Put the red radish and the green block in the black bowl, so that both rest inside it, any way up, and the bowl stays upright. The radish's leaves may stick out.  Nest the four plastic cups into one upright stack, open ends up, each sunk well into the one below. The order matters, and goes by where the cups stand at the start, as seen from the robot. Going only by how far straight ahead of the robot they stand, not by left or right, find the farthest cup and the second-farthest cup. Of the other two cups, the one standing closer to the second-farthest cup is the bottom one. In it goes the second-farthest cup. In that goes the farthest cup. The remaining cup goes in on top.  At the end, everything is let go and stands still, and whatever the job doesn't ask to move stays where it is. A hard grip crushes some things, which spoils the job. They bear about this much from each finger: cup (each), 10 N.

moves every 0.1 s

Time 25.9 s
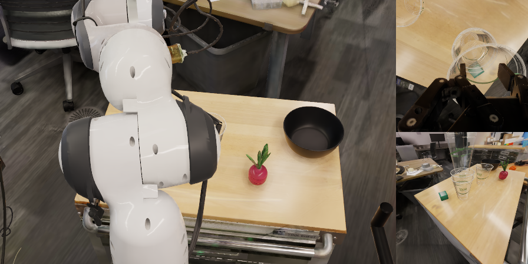C549 R465705470499600499407499464051e481618353

R499562497
R500552495
R501541495
R501529495
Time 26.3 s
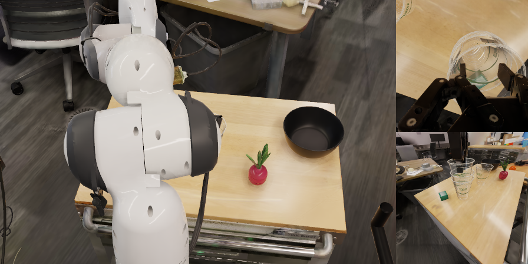C549 R465719470498600498407497464051e481619357

R502522495502500497500
R502513495502500497500
R502508495501500497500
R503504495501500497500
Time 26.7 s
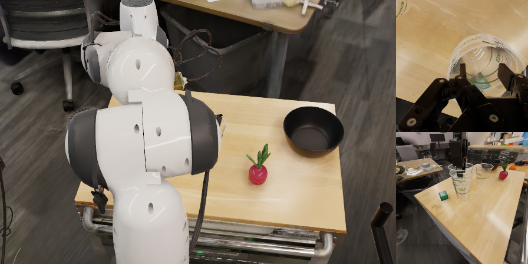C549 R464724471497600499407497464051e481620358

R503504495501500497500
R503504495501500497500
R503504495501500497500
R503504494501500497500
R503503494
R503503495
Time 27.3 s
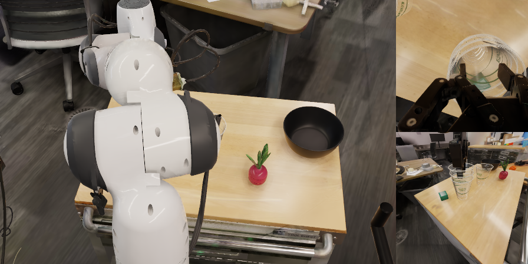C549 R464724470499600500407499464051e481620357

R503503495
R503503496
R503503496
R503503496
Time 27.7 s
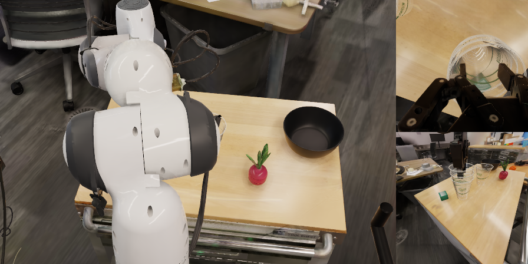C549 R464724470500600501407500464051e481619357

R503503497
R503503497
R503502497499500500492
R503502497499500500492
R503502497499500500493
R501498500
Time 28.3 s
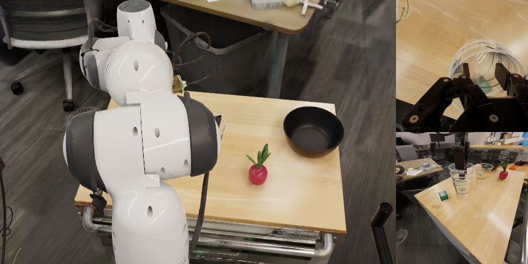C549 R465725469500600500406500465043e481619357

R500490501500500500493
R500483501500500500493
R499462501500500500494
R499442501
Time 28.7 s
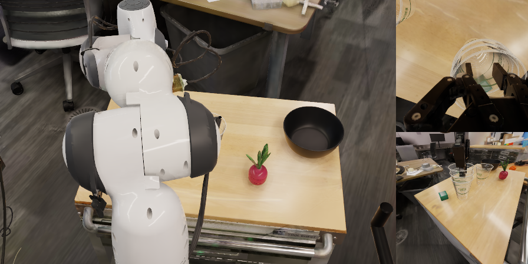C549 R466722469500600500406500465036e481619356

R494429506
R490425510
R485439516494491497529
R482454520488483493529
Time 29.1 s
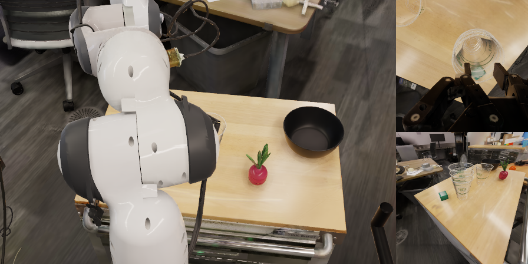C549 R465703470503600499408503462043e480618354

R479472528482473488527
R476486537477467485518
R474500545475463483508
R473508549473462483500
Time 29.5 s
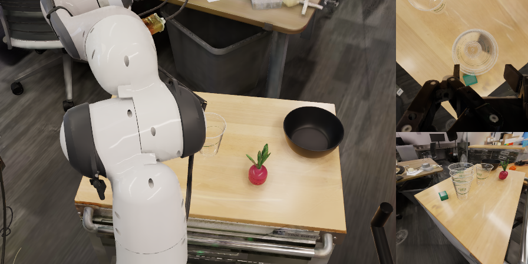C549 R460699474526595483426508433066e475628371

R474516549476467486500
R476515550481472490500
R480523548489482496500
R484533542496490500500e474573543
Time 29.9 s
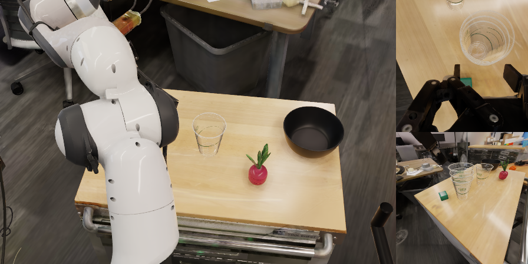C549 R453711483545586475447502415065e464648390

R489548530499495503500
R496564515498498503500
R498564509498499504500
R500559504499500503500
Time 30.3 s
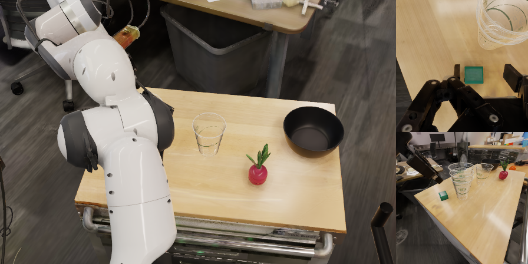C549 R452727489546585475450501413065e462658396

R500542501499501503500
R499528499
R498512499
R498504500
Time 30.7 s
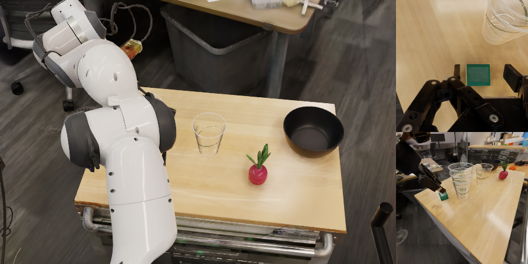C549 R452739489546585475450501413065e463660397

R498499500501501503500
R498499500501501503500
R499498499
R499497499
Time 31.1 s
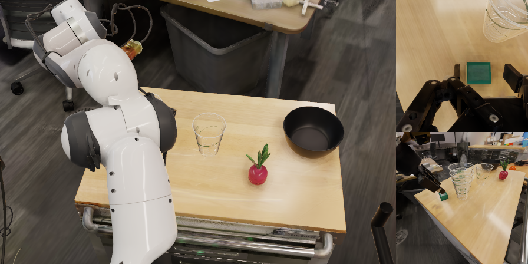C549 R452740489545586475450501413065e463660397

R500496499
R500497499
R500498498
hold
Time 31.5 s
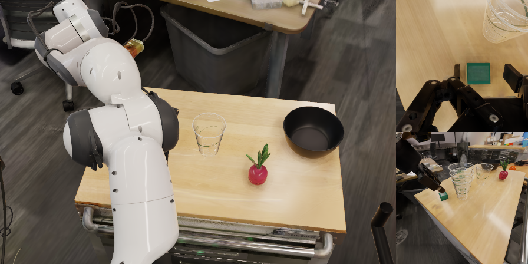C549 R452738489543587475450500414065e464659397

hold
hold
hold
hold
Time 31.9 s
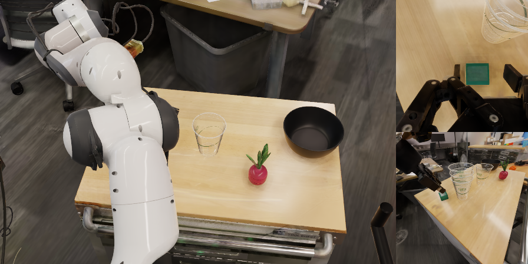C549 R452739489543587475450500413065e464659397

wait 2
R499507501
R498514501
R498524501
R498533501
R499533502
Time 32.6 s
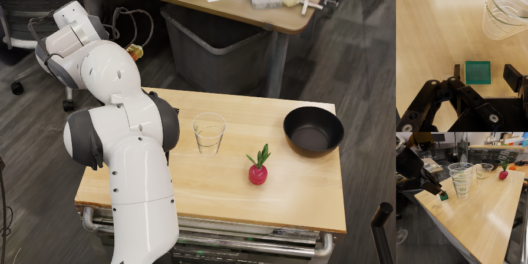C549 R451744488543587475450500413065e464659397

R500530502
R501520503
R501511503
R501506504
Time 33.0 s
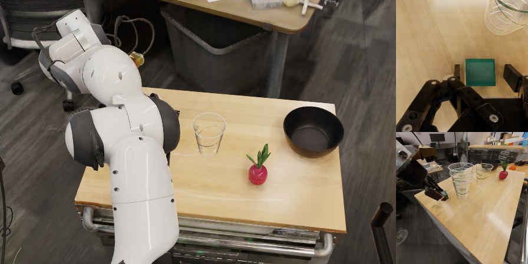C549 R451749488543587475450500414065e465661398

R501504504
R501504504500500499460
R501504504500500499460
R501504504500500499460
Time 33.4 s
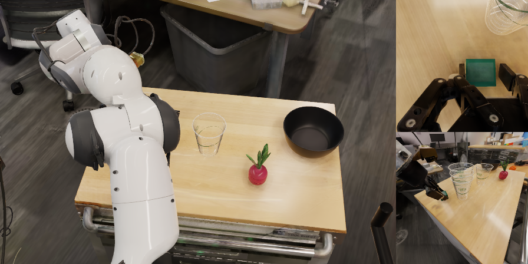C549 R451750488543587475450500414048e465661398

R500503504500500499460
R499502504500500499460
R499502503500500499460
R499502502500500499460
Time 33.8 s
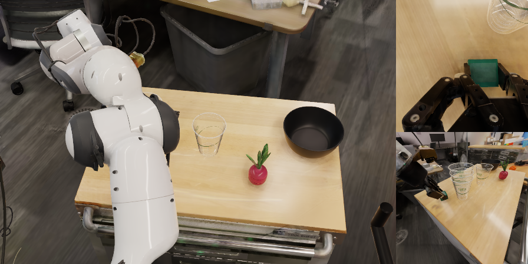C549 R451750489543587475449500414040e464662398

R499502500499499499460
hold
hold
hold
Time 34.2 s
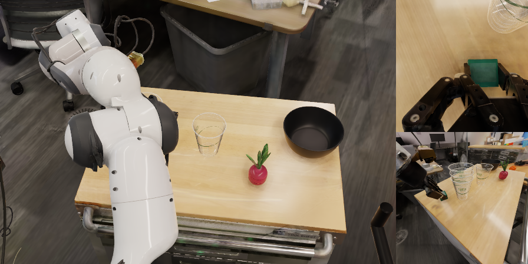C549 R451750489544586475449500414040e464663399

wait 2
R500495499
R500487499
R500466499
R501446498
